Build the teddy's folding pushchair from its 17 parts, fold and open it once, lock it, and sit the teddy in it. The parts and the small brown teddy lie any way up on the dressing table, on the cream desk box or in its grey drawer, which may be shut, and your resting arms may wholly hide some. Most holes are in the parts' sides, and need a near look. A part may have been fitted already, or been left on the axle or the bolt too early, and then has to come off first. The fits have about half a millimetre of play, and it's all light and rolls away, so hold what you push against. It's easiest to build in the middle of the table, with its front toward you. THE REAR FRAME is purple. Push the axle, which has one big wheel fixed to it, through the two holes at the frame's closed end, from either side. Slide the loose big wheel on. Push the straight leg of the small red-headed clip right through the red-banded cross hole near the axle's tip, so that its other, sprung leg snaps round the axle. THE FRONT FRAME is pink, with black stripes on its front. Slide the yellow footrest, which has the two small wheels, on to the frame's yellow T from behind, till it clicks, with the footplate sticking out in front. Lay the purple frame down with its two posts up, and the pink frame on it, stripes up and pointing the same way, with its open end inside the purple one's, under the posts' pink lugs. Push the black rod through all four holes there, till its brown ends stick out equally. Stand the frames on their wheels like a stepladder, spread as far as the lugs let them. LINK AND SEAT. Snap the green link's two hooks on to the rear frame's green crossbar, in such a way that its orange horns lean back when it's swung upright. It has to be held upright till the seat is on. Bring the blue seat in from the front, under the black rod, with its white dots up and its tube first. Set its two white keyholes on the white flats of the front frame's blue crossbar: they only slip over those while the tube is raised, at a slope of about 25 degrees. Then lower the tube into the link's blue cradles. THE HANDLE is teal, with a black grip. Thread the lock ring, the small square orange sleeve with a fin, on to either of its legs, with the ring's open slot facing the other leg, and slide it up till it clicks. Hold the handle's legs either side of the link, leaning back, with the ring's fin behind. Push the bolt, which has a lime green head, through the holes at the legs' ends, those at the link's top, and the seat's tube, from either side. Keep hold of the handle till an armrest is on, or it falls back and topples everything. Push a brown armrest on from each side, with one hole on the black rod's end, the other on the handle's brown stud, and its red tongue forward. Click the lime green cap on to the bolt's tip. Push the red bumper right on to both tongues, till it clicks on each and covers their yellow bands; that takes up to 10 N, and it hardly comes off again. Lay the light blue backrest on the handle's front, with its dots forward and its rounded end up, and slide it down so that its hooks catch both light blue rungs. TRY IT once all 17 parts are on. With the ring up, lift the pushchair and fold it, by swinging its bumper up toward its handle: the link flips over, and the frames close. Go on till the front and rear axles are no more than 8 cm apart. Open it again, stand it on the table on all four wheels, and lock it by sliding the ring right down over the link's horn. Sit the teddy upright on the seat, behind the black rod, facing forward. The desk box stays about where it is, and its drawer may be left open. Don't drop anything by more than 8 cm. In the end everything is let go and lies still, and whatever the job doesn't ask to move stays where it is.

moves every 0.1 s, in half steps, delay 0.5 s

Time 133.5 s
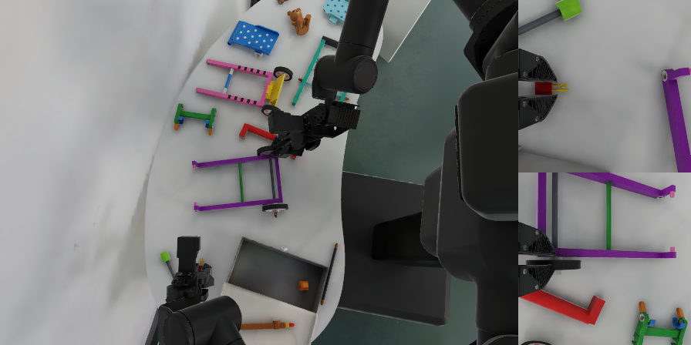C576 R514725322452588496491500600012e571625393 L466737243500597525600500499017e522638178

L503494514503464501490
L505496513502464499490
L505496513502464499490e504528518
L503494514502464499490e506530521
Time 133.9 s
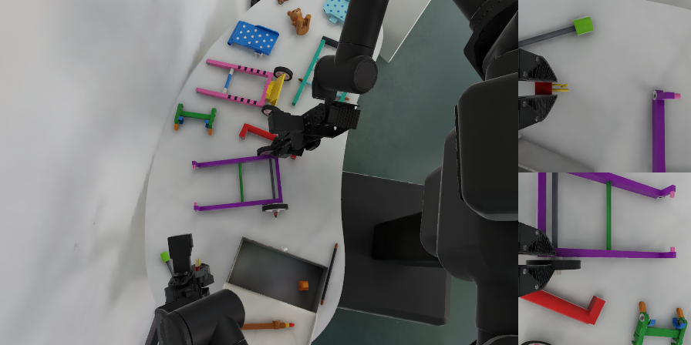C576 R514725322452588496491500600012e571625393 L465729243495597524598501518017e523637176

L499494509502464499490
L500496511502462499490
L504498511504462499490
L507498512506462498490e514534525
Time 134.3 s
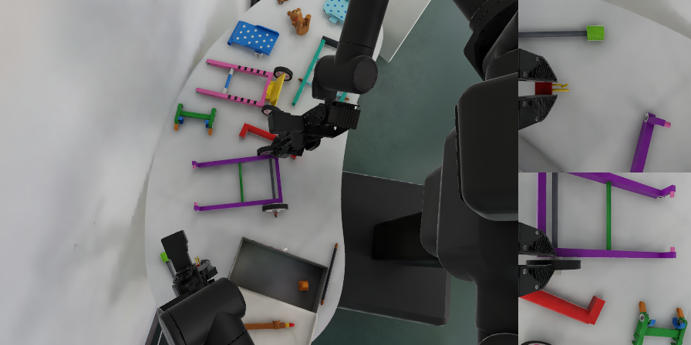C576 R514725322452588496491500600012e571625393 L466729245488597522590501543017e524644180

L502498506502462499490
L500500504502462499490
L504502511503462497490
L503502507503462497490e511508494
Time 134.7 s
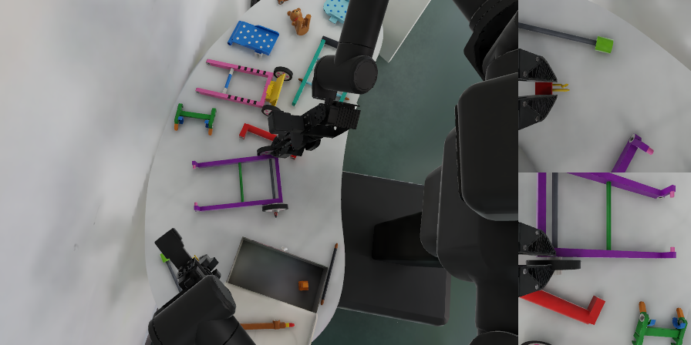C576 R514725322452588496491500600012e571625393 L466728247482597518576502565017e526652186

L504502509504462499490e507494474
L500500496496464501490
L507510508500468500490
L509522512502468499490
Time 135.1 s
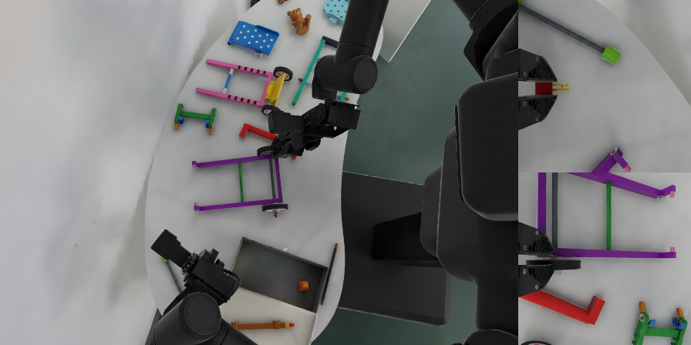C576 R514725322452588496491500600012e571625393 L466727248477596513556502583017e530660191

L505524507502480499490e506502493
L502520506e495488487
L496512495
L496510500
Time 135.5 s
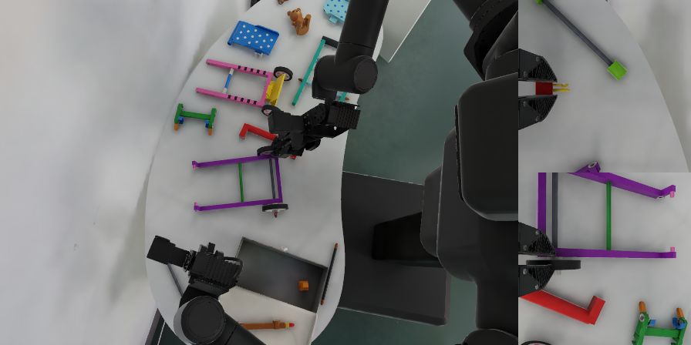C576 R514725322452588496491500600012e571625393 L466727249475596508531501595017e532662190

L497512499
L498514501
L501512502
L500508500e494492496
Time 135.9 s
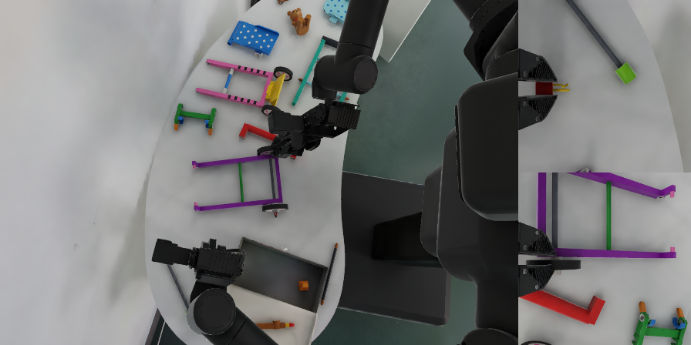C576 R514725322452588496491500600012e571625393 L467732251475597506520499598017e535663189

Le493492494
L497498497
L496496501
L496496501
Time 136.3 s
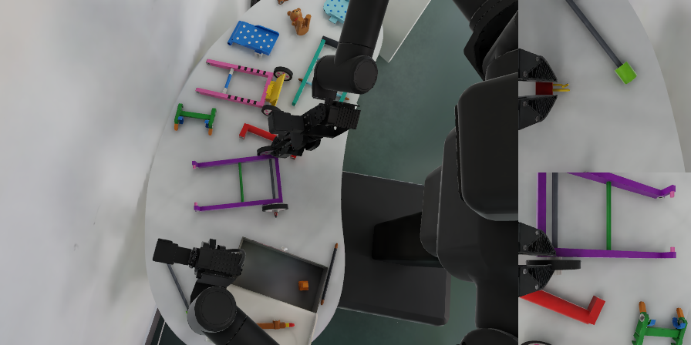C576 R514725322452588496491500600012e571625393 L467734251474596505520500598017e534663189

L498496501
hold
hold
hold
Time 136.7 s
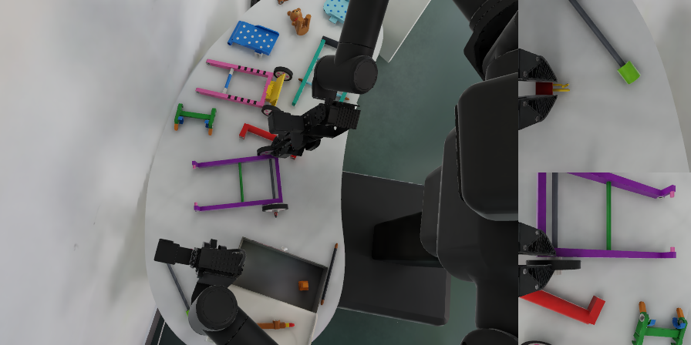C576 R514725322452588496491500600012e571625393 L467735250474597505520500598017e534663189

L500504500
L500512500
L500516500
L504518499
L504512500
L504508499
L504506499
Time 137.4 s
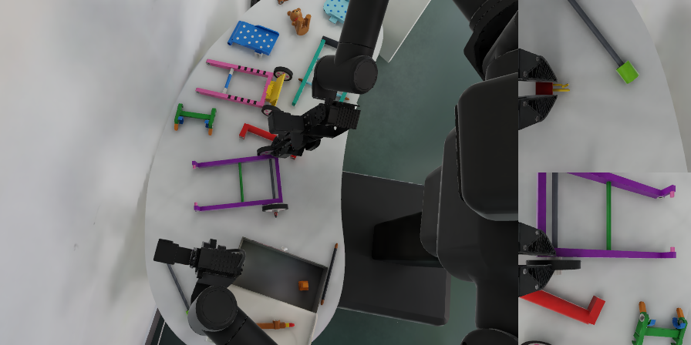C576 R514725322452588496491500600012e571625393 L466736251474596506520500598017e534663189

L504506499
L504504499
L504504499
L502504499
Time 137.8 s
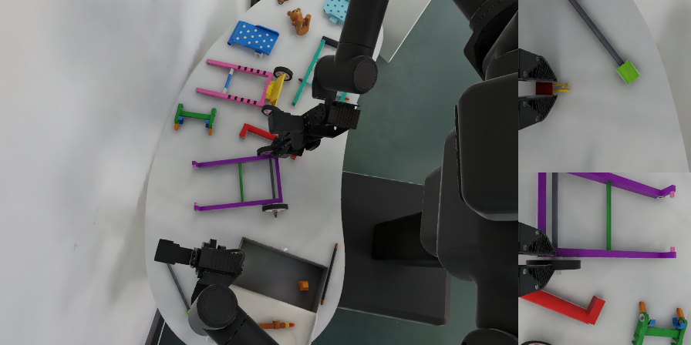C576 R514725322452588496491500600012e571625393 L466737251474596506520500598017e534663189

hold
hold
L502502499498498501517
L502502499498498501517
L503502501500500500514
L501500502500502500506
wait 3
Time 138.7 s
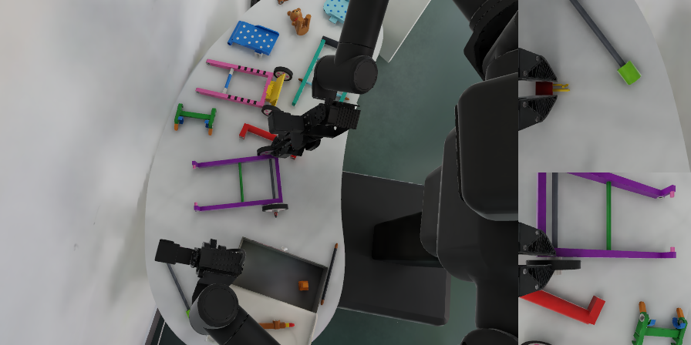C576 R514725322452588496491500600012e571625393 L466738250474596505519500598023e534663189

hold
hold
hold
hold
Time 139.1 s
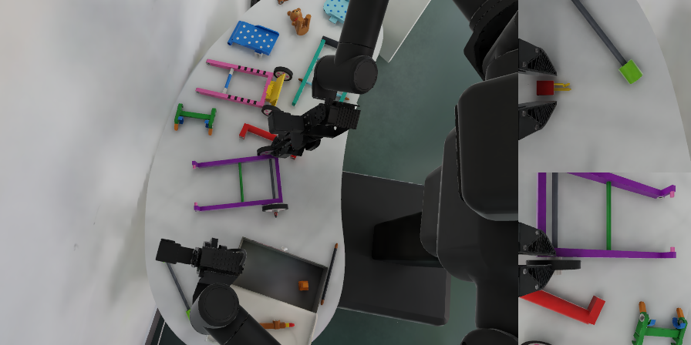C576 R514725322452588496491500600012e571625393 L467738250474596505520500598032e534663189

hold
L502484499
L506470500
L511448500
L516434498
L510448498495506515500e501478463
L500470500489512528500e506482464
L503480501484518532500
L504480505484518532500
L508482503484516532500
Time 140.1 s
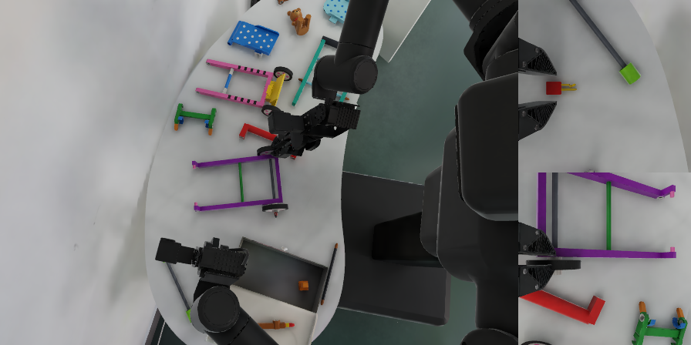C576 R514725322452588496491500600012e571625393 L469731250474597504520501598033e535662187

L508482503486516531500
L508482503486516531500e510492477
L508484503486516531500e509492479
L506482504484518532500
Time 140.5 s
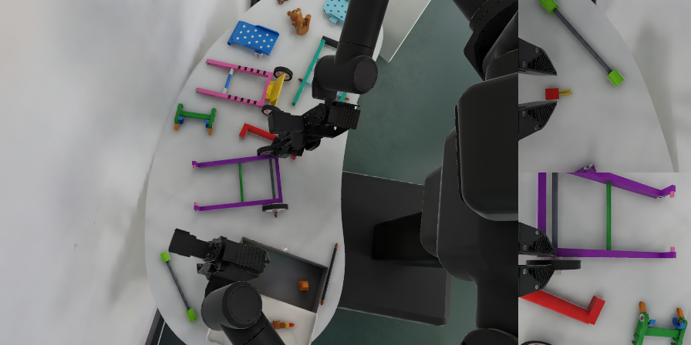C576 R514725322452588496491500600012e571625393 L468723249456590499526514595033e536660181

L506482504484518532500
L510484505485518529500
L510486505485516529500
L508486503483518530500
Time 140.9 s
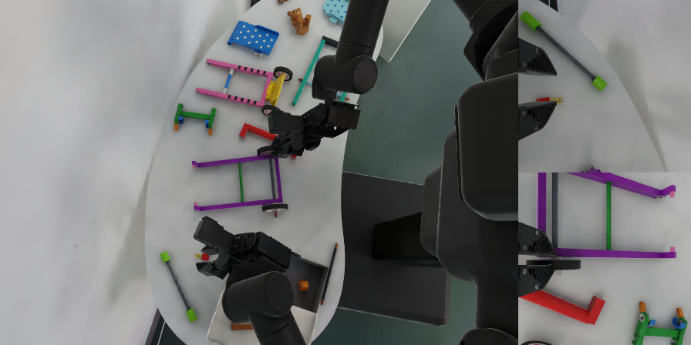C576 R514725322452588496491500600012e571625393 L468719249435576495530532590033e539660178

L510488503483520528500
L509488501481522524500
L508488503481524522500
L505488502480526520500
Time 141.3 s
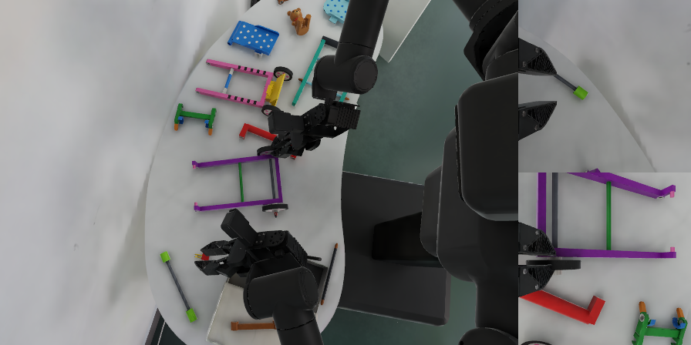C576 R514725322452588496491500600012e571625393 L467714249418557495531550581033e542660175

L505490502479528517500
L504490500475528512500
L503490501473530508500
L503492501474530504500
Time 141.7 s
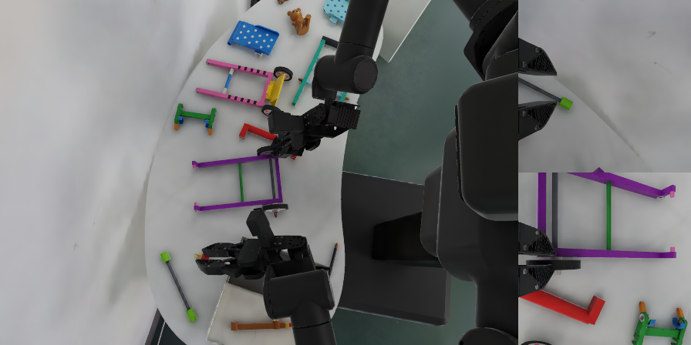C576 R514725322452588496491500600012e571625393 L468711250408539502529566569033e543658172

L502494499475530501500
L501494502476530498500
L502496499473528497500
L503496501473528495500
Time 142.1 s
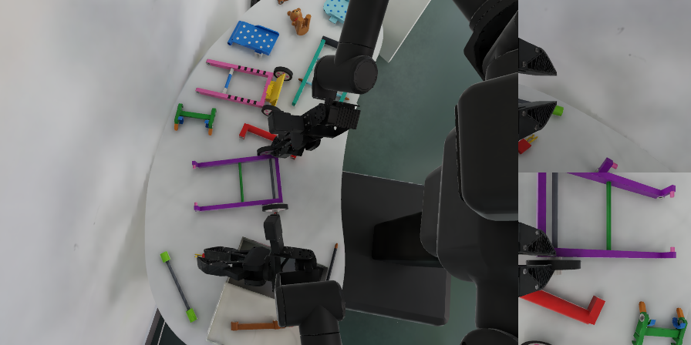C576 R514725322452588496491500600012e571625393 L469709250406530517534581547033e542652167

L503496501472528494500
L500496500473528495500
L500498500473528497500
L502502499473526495500
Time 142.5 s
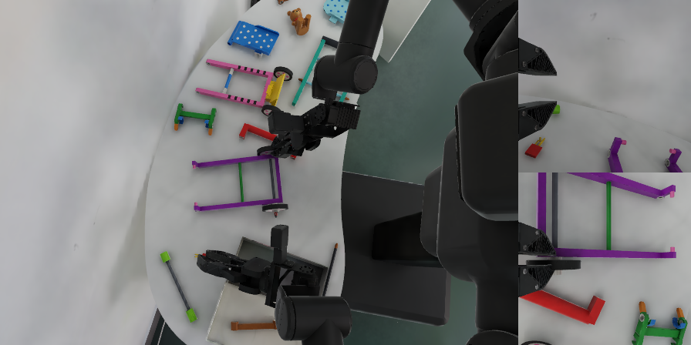C576 R514725322452588496491500600012e571625393 L469709250411535529542587526033e540644163

L502504499471526496500
L500504500471526498500
L499506498471526498500
L497508497470526499500
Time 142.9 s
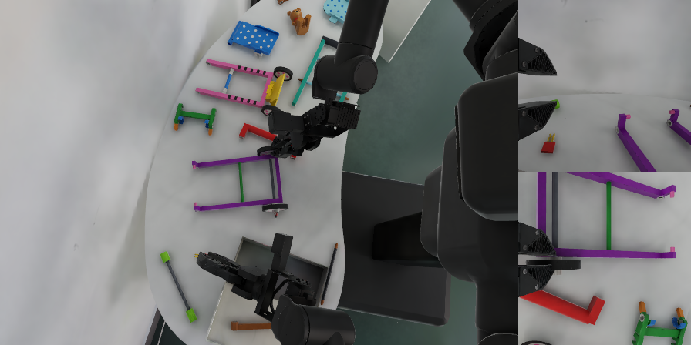C576 R514725322452588496491500600012e571625393 L470709251420545539548588498033e538636160

L497510497468526501500
L497514499468524501500
L499516498468524501500
L497514499469524503500
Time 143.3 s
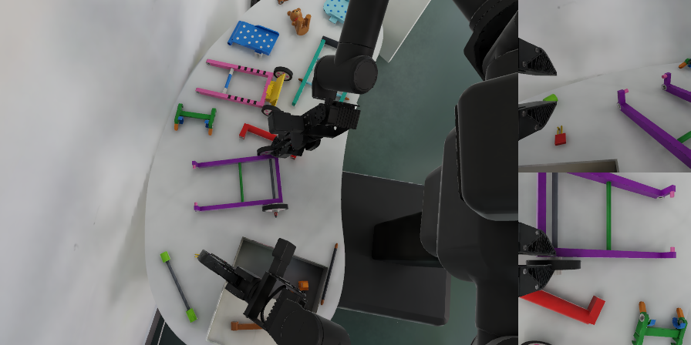C576 R514725322452588496491500600012e571625393 L471711251429556543548583470033e536629159

L497516497469524503500
L497518499468524501500
L497518499468524501500
L496516500469524503500
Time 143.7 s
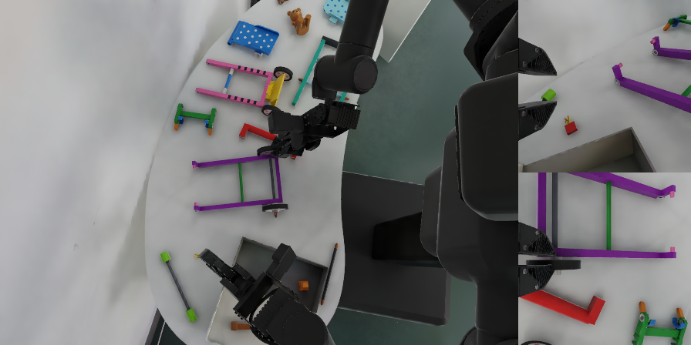C576 R514725322452588496491500600012e571625393 L471714250437566541540573444033e533625160

L497516497469524503500
L497516499469526503500
L497516499467526504500
L497516497467524504500
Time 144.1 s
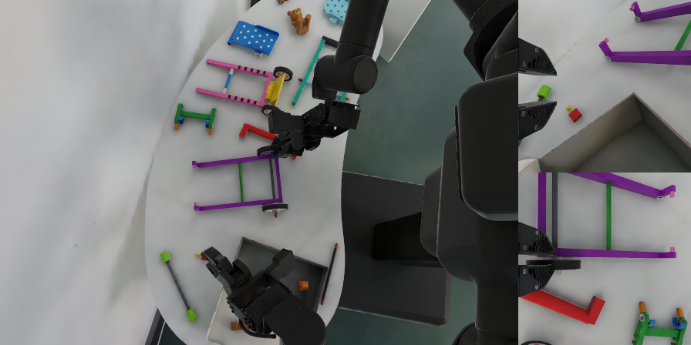C576 R514725322452588496491500600012e571625393 L472718250443574536527558423033e529621163

L497518499469524503500
L496516500471522502500
L496514500474520504500e470478545
L496510500480516503500
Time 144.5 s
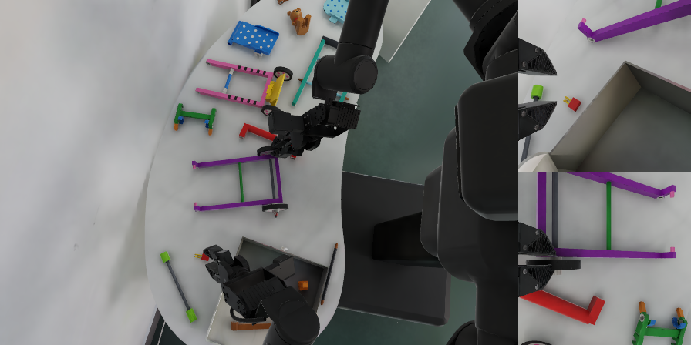C576 R514725322452588496491500600012e571625393 L472722250448581527509536407033e522617169

L499510498479516501500
L499512496475518501500
L498510501479516501500
L496504500490508502500
